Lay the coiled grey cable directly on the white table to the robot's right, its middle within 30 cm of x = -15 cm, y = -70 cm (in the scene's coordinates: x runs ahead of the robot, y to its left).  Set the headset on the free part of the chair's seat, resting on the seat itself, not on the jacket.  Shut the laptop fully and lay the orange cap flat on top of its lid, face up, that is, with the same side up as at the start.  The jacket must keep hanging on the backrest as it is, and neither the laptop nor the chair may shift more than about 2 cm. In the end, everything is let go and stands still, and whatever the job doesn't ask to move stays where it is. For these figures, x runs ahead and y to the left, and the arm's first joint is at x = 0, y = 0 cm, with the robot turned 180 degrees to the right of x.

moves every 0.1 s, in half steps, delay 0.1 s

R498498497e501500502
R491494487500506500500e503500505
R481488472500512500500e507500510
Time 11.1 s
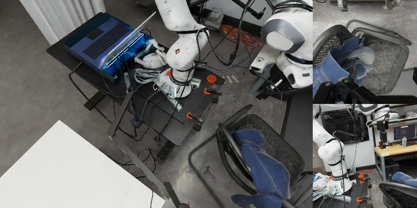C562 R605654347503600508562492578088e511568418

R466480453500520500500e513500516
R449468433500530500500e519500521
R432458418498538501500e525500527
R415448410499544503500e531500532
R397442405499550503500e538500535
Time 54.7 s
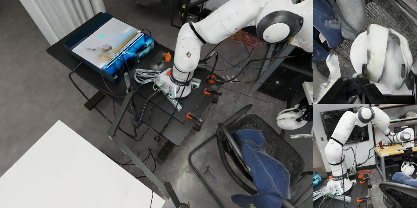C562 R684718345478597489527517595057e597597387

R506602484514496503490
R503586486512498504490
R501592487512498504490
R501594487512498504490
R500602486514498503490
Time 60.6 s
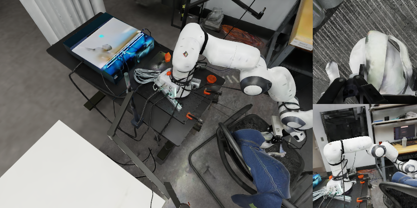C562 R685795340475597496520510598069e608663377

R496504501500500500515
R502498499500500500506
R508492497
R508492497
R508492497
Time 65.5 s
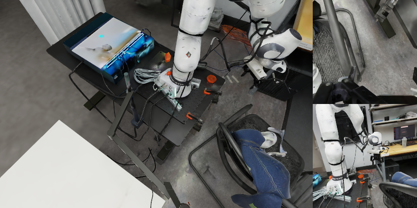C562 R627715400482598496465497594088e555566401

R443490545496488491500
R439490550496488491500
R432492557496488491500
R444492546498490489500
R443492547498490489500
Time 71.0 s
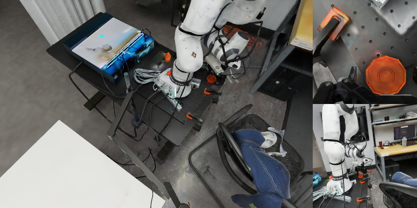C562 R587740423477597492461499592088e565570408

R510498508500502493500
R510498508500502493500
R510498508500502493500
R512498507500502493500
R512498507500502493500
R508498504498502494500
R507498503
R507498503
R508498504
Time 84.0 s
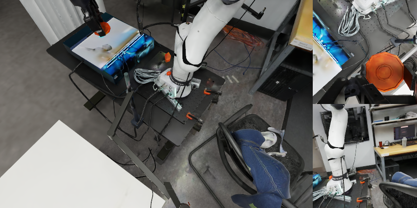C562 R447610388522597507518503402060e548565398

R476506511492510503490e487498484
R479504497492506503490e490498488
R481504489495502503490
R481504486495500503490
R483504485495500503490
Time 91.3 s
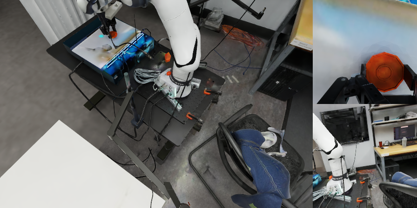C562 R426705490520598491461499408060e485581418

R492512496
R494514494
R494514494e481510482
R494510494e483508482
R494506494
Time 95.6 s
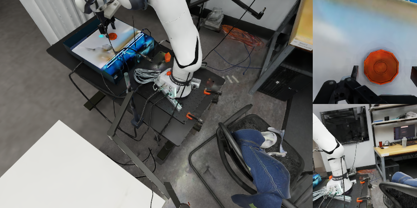C562 R425701489518598493463500407083e485580415

R574456423499498496500
R583474415498498494500
R582486413
R578490415502498499500
R576490419
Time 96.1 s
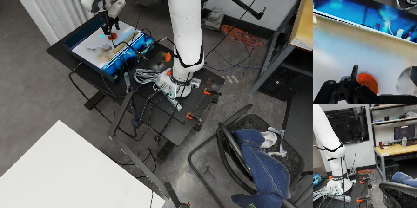C562 R434695478520598492465499406083e499571412

R576488419504498502500
R574488420504498502500
R573488421
R571488422503498505500
R570494425
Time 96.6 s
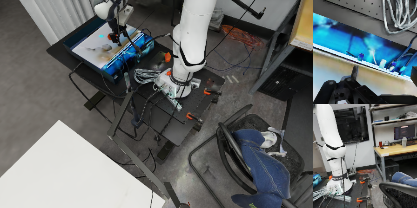C562 R448695462522597492469499405083e520565414

R570498428503498505500
R569502433505500504500
R568514443505500504500
R568526450508502504500
R565532460508502504500
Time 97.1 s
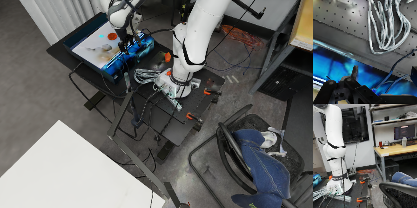C562 R460698446522597491472497404083e538565416

R550524477508504502500e546504486
R540524488508504502500e529502486
R531522499508504502500
R528524506510504501500
R524522508509506499500
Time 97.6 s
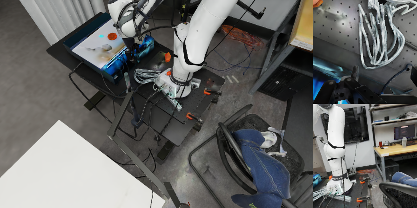C562 R468705438520597490473496404083e544565415

R521518510509506499500
R517514515509504499500
R515512519509504499500
R515510519511504498500
R516510521511504498500
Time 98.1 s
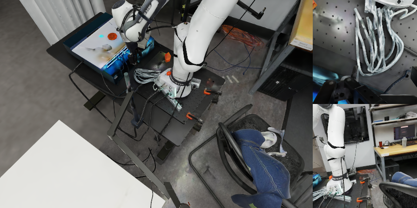C562 R471709435520597490473496404083e544565415

R514512522511504498500
R511508524511504498500
R508504526511506498500
R506500527511506498500
R504498528511504498500
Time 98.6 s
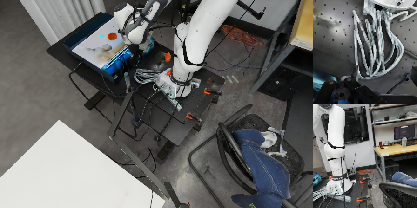C562 R473711434520598490472496404083e545565415

R505498530511504498500
R504498528509504499500
R504498528508504497500
R504498528508504497500
R504496528508504497500
R504496528508504497500
R504496528508504497500
R504496528508504497500
R504496528508504497500
R503496527508504497500
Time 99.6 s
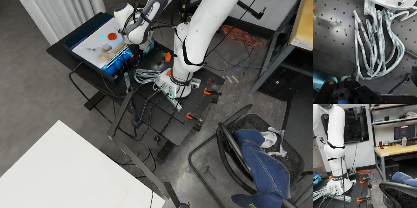C562 R473711435519598491472497404083e545565415

R500496519508502497500
R497498514
R497498509
R496498508
R497498507
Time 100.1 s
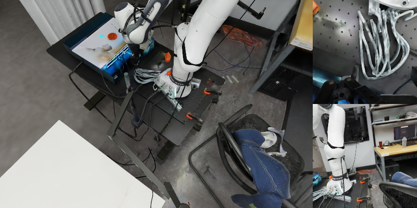C562 R474710437520598493471499404083e545565414

R497498507
R498498508
R498498508
R498498508
R498498508
R497498507
R497498507
R499500506
R501500504
hold
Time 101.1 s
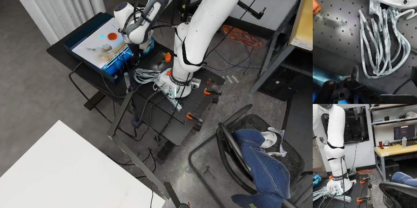C562 R473710437520598494471500404083e545565414

hold
hold
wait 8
R511528498
R521556498
R527582497498502501500
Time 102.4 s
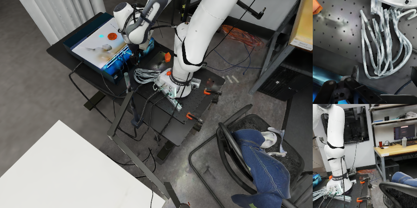C562 R474711438521598494471501404083e542565414

R527580497
R526584495
R519582492
R513570491
R512566492
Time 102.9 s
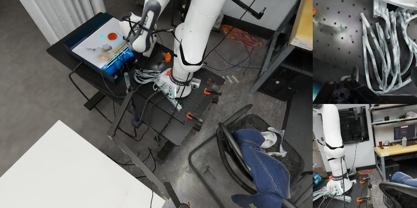C562 R478724437521598494469501405083e528565414

R509558496
R508552497
R506538501
R507532503
R502526503
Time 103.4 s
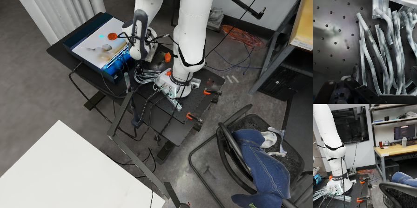C562 R480733436522597493469500405083e512567412

R499524503
R499524503
R502524506
R502524511
R502518513
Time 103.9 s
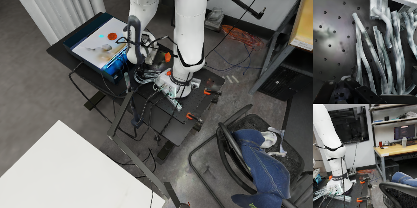C562 R481737434522597492469500405083e505569410

R500512514
R498506516
R497502514
R496500512
R496500512
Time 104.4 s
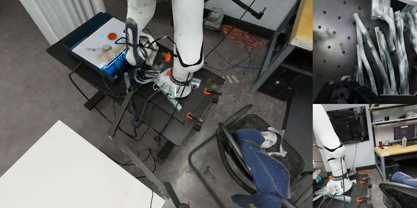C562 R481738435523597493470500405083e501570409

R496500512
R496500512
R496500512
R496500512
R499500510
R502500506
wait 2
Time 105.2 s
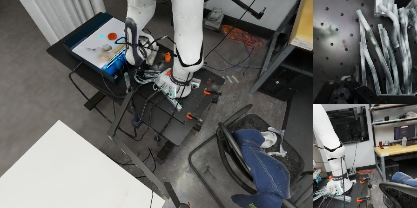C562 R481738436521598493470500405083e501570409

hold
R502500499500500500460
R502500499500500500460
R502500499500500500460
R502500499500500500460
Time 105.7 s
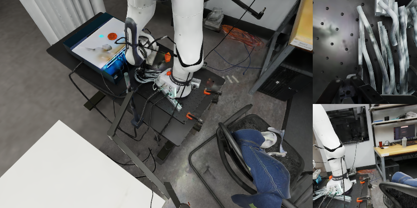C562 R481738436520598493470500405067e501570409

R502500499500500500460
R503500501500500500460
R503500501500500500460
R503500501500500500460
hold
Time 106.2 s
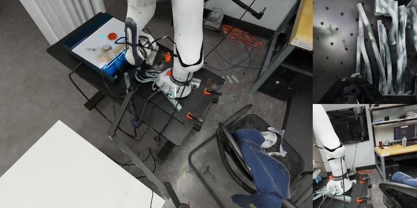C562 R480738436520598493470500405060e501570409

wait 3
R495498496502504499490
R487496494502506499490
R478494493502508499490
R469490489502512499490
R460484486500514500490
R455478482500514500490
R452454479499512498490
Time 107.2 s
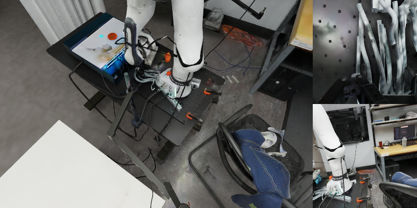C562 R478738436520598494467500405059e502570409

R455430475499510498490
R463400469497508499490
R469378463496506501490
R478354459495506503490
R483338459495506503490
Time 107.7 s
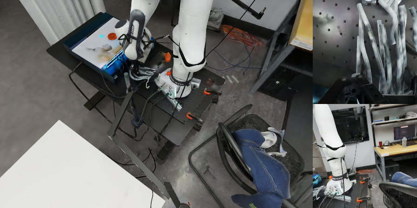C562 R471727434522597495466503406059e516566411

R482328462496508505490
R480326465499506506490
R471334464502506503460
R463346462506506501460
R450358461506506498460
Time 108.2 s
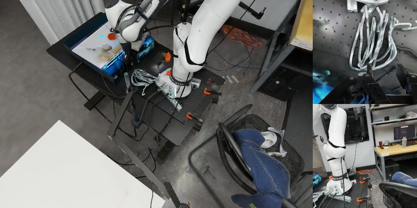C562 R465702427519598490465497406043e548566415

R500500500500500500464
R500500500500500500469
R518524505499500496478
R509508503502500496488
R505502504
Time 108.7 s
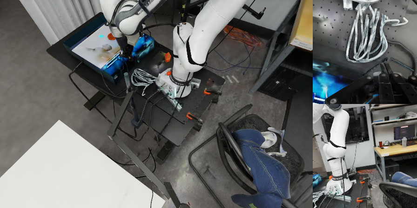C562 R461692425517598490464497407002e555568416

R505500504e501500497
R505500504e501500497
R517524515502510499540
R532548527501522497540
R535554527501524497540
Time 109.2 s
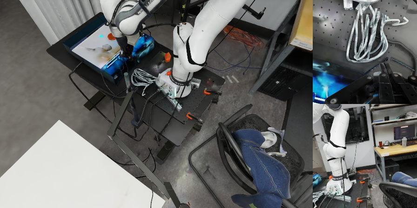C562 R462692426516598490463497407008e554568415

R542564527499530496540
R541564526501532497540
R540562524501532497540
R531546518501524497540
R527540516501522497540
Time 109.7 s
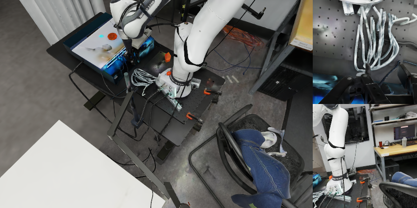C562 R468702431515598486449495414052e551567414

R523534513502520496532
R522534512502520496523
R521530510502518496514
R520528508501516497505
R519526507501514497500
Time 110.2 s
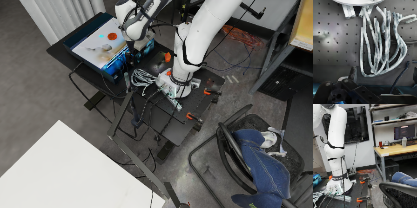C562 R471707433514598484442495419088e548566414

R518524505501514497500
R518522505501514497500
R517520503501514497500
R513516501501512497500
R511512498501510497500
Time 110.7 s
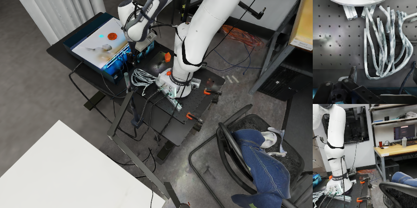C562 R472710435513598484439495421088e546566414

R508508497501508497500
R507506496501508497500
R507506496501508497500
R507506496499506498500
R507504496499506498500
R507504496499506498500
R506504494499506498500
R506504494
R506504494
R506504494
R507504496
R506504494
R504504495
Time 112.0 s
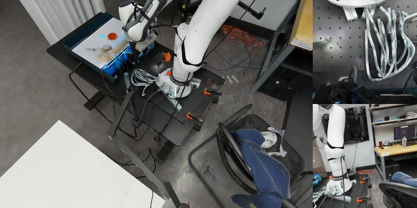C562 R473711435514598483436495423088e545565414

R501502494
R499502496
R499502496
R505530489501502497500
R511560483501502494500
R515586478500500493500
R514580481501498490500
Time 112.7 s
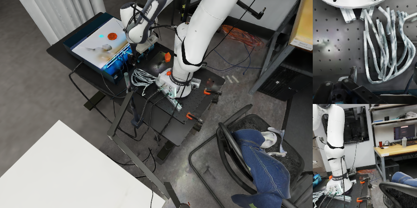C562 R474713434513598482435495424088e544565415

R517582489501496490500
R514578496503494491500
R512562500503494493500
R514556503504494495500
R509550503504494495500
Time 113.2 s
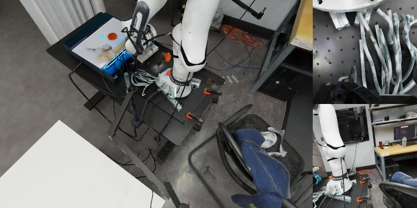C562 R476728430516597480433496426088e521565413

R507546503503494498500
R504542502503492498500
R501536502503490498500
R497526502502490496500
R495522503502492496500
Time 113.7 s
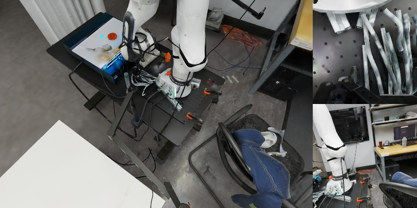C562 R479735429516597481433497426088e506568408

R492520503502494499500
R494520502
R497522502
R497520502
R495516503
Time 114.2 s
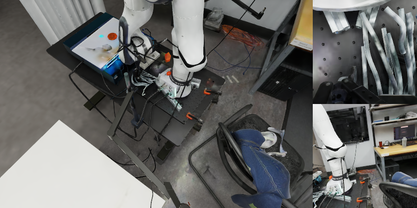C562 R479738429517597482434498425088e500570405

R493510504
R492506503
R492504503
R492502503
R492502503
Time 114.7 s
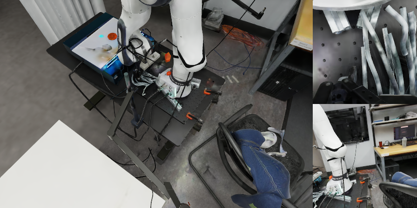C562 R480740429518597482434499425088e497571405

R492502503
R492502503
R491502501
R491502501
R491502501
R491502501
R493500500
